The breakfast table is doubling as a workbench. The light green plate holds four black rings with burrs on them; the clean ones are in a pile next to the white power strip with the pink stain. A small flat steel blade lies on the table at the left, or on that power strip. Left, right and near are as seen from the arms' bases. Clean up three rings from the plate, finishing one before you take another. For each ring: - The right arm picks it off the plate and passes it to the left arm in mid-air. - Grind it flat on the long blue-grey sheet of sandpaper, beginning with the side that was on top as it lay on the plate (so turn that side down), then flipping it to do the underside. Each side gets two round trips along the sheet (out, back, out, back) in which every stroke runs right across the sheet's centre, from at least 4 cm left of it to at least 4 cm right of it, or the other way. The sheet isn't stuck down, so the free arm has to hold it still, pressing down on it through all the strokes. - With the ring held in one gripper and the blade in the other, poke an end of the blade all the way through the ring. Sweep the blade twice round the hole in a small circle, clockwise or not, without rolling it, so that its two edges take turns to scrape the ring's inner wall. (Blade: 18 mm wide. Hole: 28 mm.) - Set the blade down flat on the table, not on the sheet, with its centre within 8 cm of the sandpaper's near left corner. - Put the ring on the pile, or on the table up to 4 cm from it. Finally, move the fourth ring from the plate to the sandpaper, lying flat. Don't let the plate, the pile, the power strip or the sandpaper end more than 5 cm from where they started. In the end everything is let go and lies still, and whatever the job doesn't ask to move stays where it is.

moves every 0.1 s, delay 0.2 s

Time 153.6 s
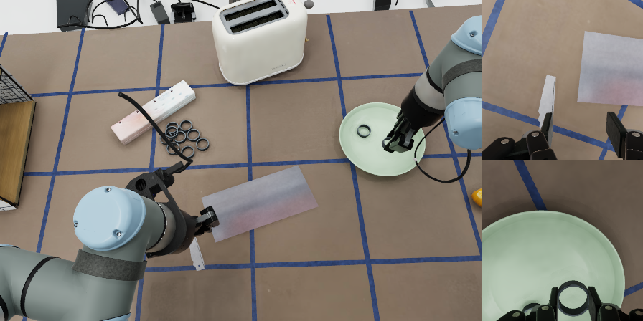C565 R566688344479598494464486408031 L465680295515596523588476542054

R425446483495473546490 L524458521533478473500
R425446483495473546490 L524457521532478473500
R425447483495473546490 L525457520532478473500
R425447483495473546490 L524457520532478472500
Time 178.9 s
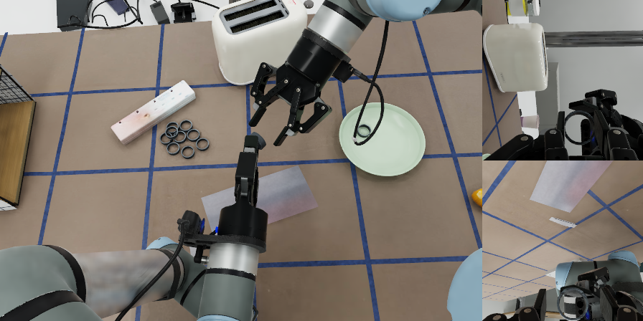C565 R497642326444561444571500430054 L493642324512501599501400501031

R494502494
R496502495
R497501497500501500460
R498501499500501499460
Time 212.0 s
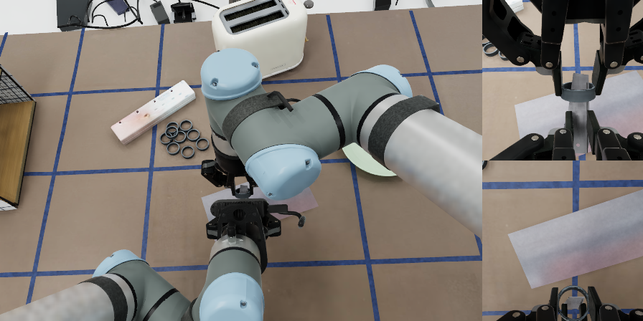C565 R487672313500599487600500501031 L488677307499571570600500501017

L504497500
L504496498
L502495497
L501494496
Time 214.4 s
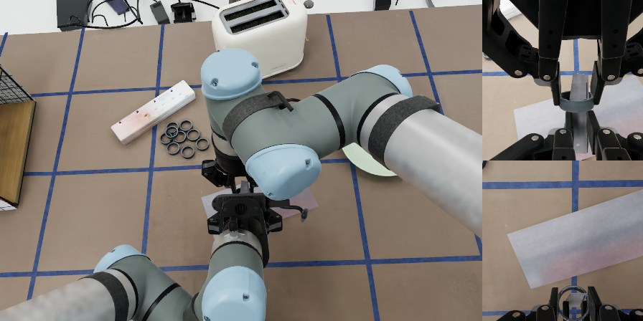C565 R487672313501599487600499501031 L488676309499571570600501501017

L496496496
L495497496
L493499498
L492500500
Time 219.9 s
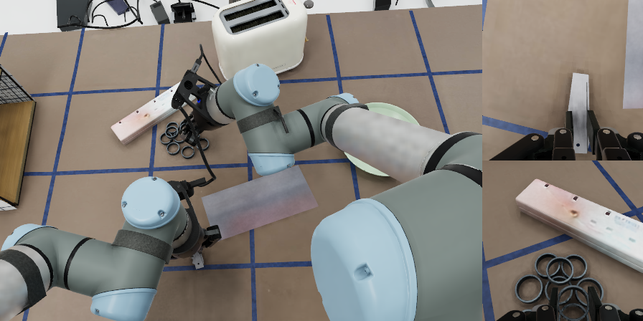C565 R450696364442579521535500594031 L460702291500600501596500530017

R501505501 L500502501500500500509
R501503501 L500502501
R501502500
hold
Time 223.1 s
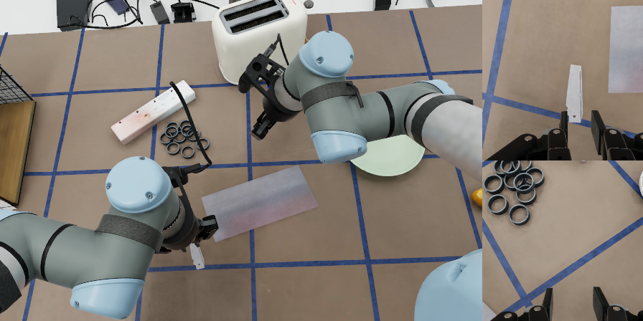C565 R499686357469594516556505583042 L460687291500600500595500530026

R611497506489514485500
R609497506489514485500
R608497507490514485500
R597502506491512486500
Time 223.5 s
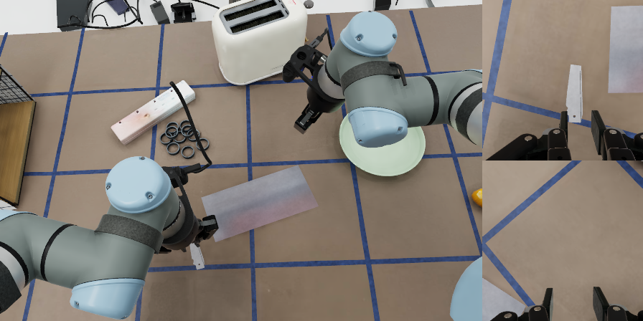C565 R526686358483598510566504575042 L460687291500600500595500530026

R586506506492511488500
R566511505494508491500
R548516503495506493500
R530515502497504496500
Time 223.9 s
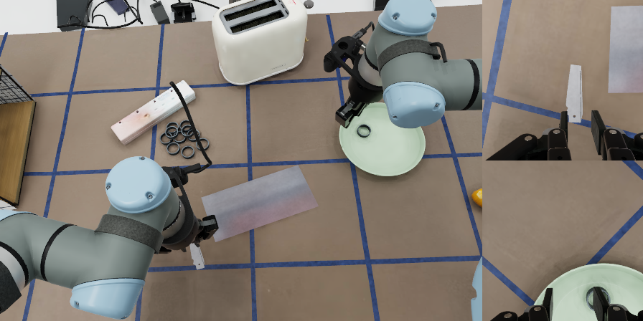C565 R550686360495600503573502568042 L460687291500600500595500530026

R518513501498502497500
R509509501
R505506501
R502503501
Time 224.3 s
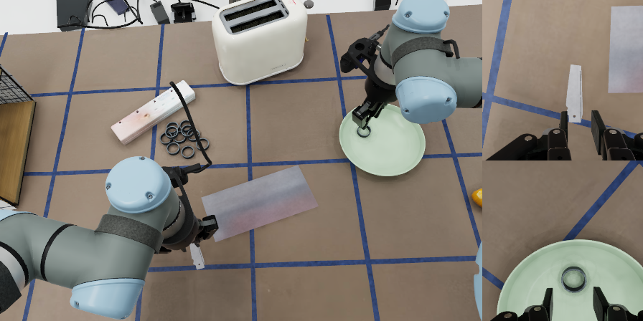C565 R559690360500600500576500565042 L460687291500600500595500530026

R501502501
hold
hold
hold
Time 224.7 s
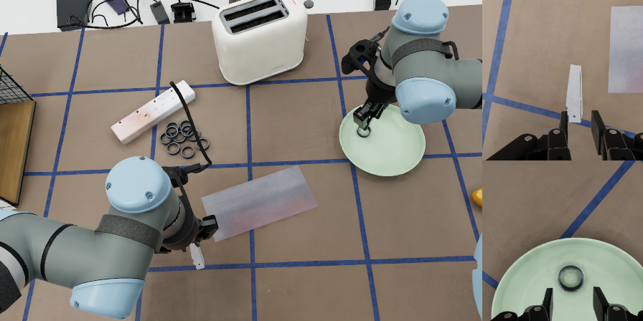C565 R560691360500600499576500565042 L460687291500600500595500530026

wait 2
R500502500
R500504500501500500500
R499512500502500500500
R499520499503500500500
R499526499503500500500
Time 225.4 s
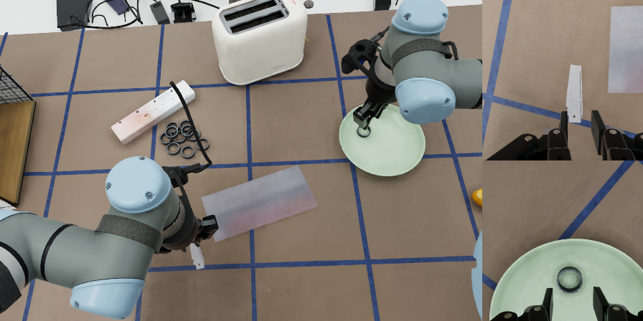C565 R560691361501600500576500565042 L460687291500600500595500530026

R499530499503500499500
R499528499
R499524499
R499518498
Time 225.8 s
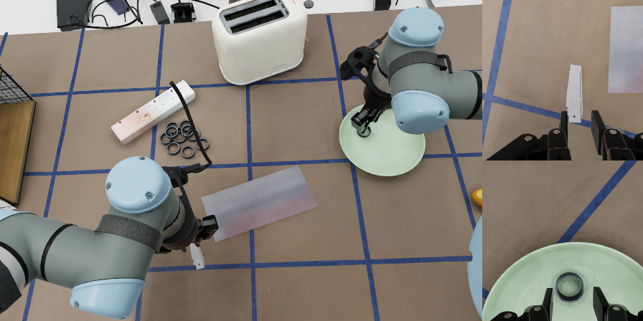C565 R560696361501600503576498565042 L460687291500600500595500530026

R499512498
R499508498
R499505498
R499503498
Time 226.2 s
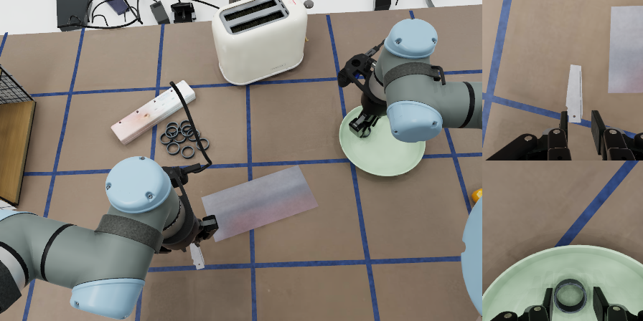C565 R560701361501600504576497564042 L460687291500600500595500530026

R499502498
hold
hold
hold
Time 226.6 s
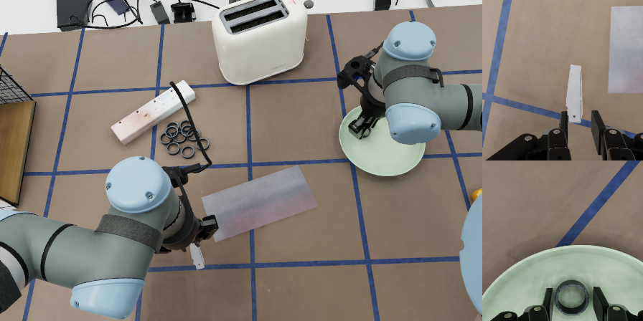C565 R560702361501600503576497565042 L460687291500600500595500530026

hold
hold
R500499501500500500460
R500499501500501500460
R500499501500501500460
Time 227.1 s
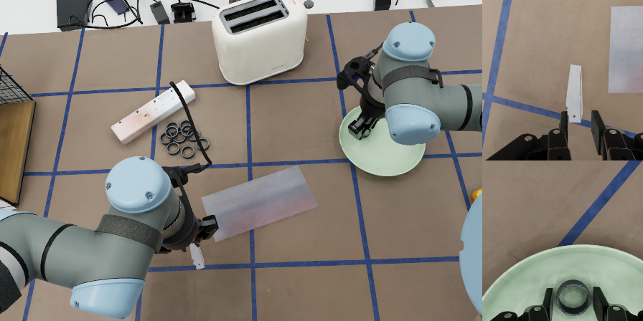C565 R560702360501600503576497565042 L460687291500600500595500530026

hold
R500497501501500500469
R500496501501500500469
R499489499500500500469
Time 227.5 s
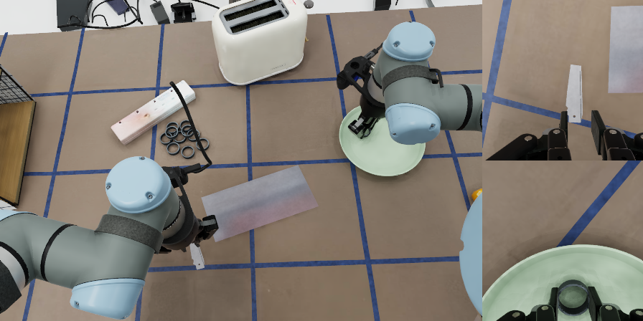C565 R560702360501600503577497564032 L460687291500600500595500530026

R498482499
R488475491500502501490
R479471486500503501490
R461474473500507501490
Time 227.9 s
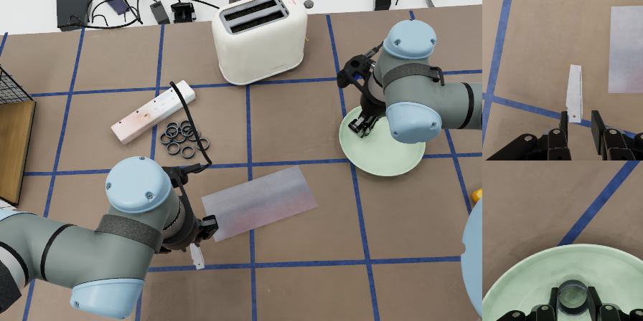C565 R559700360501600503577497564032 L460687291500600500595500530026

R445479461499509501490
R430486450499512501490
R419491442499514501490
R412495437499515500490
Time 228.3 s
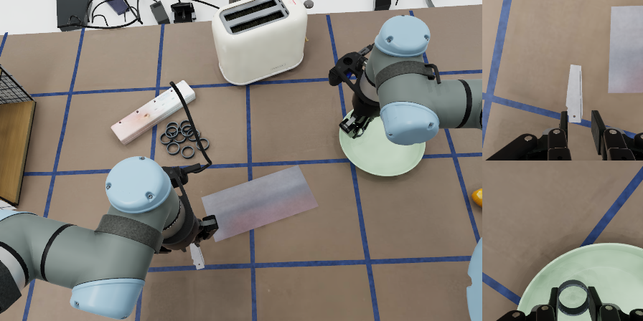C565 R551694355501600503580498560032 L460687291500600500595500530026

R409497435499515500490
R408499434499515500490
R408500434498515501490
R416505439498514501490
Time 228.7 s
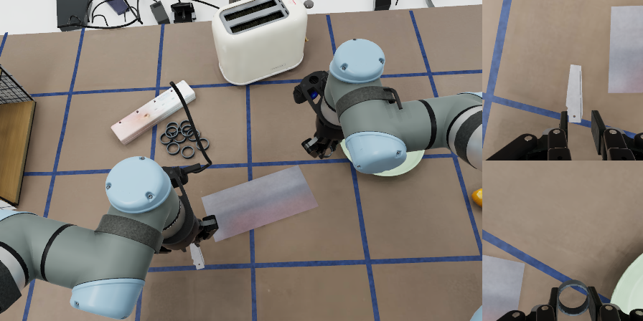C565 R530692341501600502586498550032 L460687291500600500595500530026

R423510444499513501490
R440518456499510501490
R455525467499508500490
R472528478499505500490
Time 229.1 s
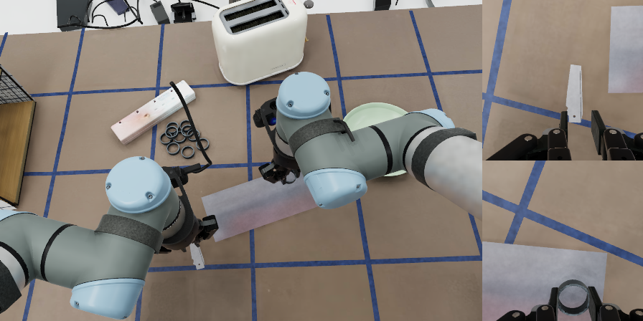C565 R508693325500600501592500538032 L460687291500600500595500530026

R483527486499503500490
R491521492
R496516496
R498510497
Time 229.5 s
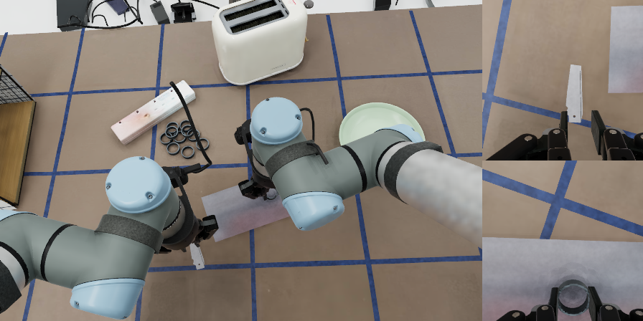C565 R501699321500600500594500535032 L460687291500600500595500530026

R500507498
R500504498
R500503499
R500502499
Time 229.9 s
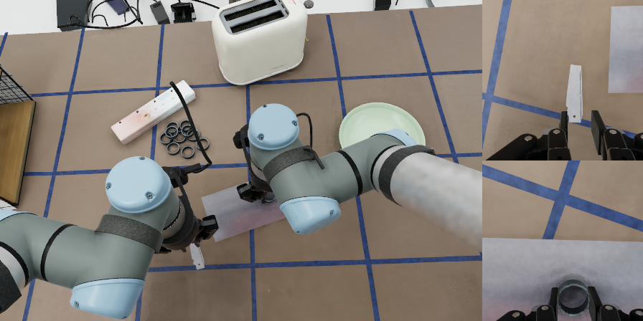C565 R500701320500600500594500534032 L460687291500600500595500530026

R500502499
hold
hold
hold
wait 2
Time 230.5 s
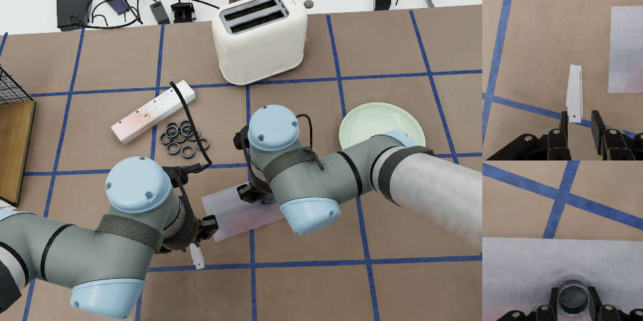C565 R500702320500600500594500534032 L460687291500600500595500530026

hold
R500499500500500500529
R500499500500500500529
R500499500500500500529
R500498500500500500529
R500491500501500500524
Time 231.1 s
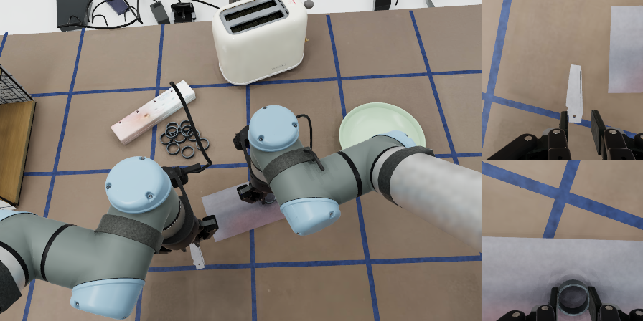C565 R500702320500600499594500534034 L460687291500600500595500530026

R500483501501500500507
R500466501
R500453501
R500439501
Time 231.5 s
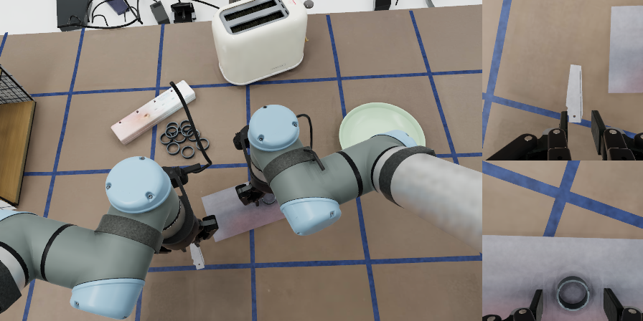C565 R500701319500600500594500534060 L460687291500600500595500530026

R500429501
R500431501
R500435501
R500449500
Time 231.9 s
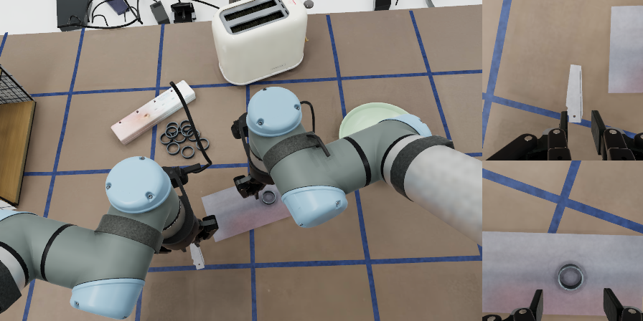C565 R500688320500600500594500534060 L460687291500600500595500530026

R500462500
R500475500
R500485501
R500492501
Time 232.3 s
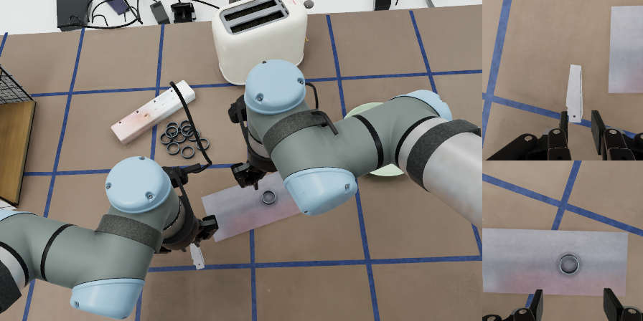C565 R500675320500600500594500534060 L460687291500600500595500530026

R500495501
R500497501
R500498501
hold
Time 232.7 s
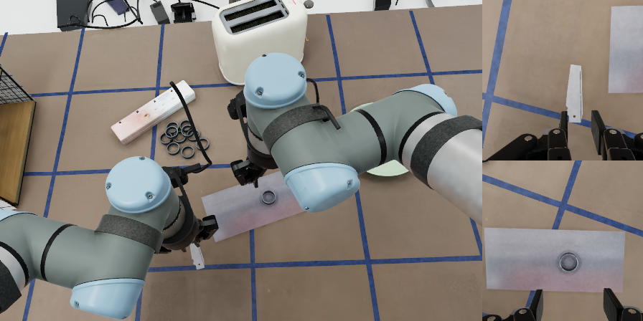C565 R500672319500600500594500534060 L460687291500600500595500530026

hold
hold
hold
hold
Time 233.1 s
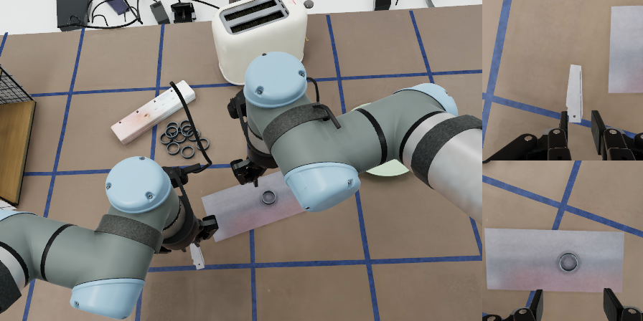C565 R500672320500600500594500534060 L460687291500600500595500530026

hold
hold
hold
hold
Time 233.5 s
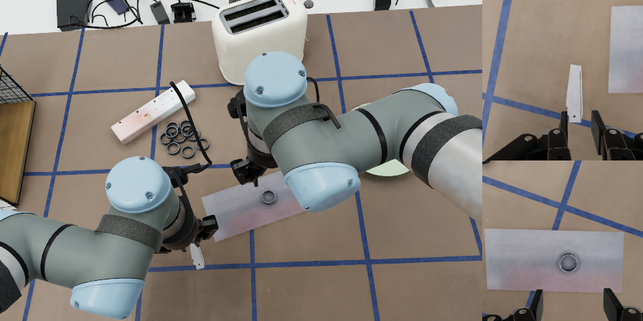C565 R500672320500600500594500534060 L460687291500600500595500530026

hold
hold
hold
hold
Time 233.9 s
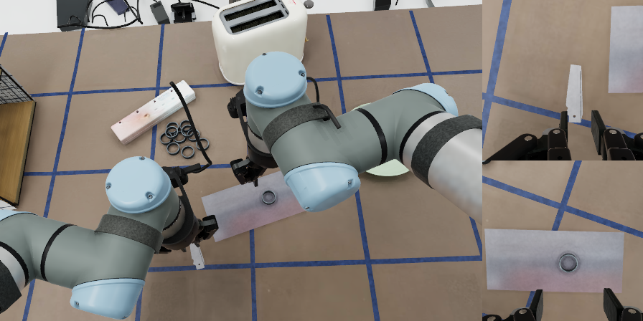C565 R500672320500600500594500534060 L460687291500600500595500530026

hold
hold
hold
hold
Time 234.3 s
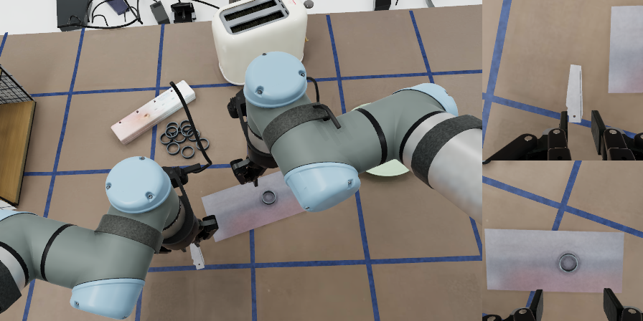C565 R500672320500600500594500534060 L460687291500600500595500530026

done
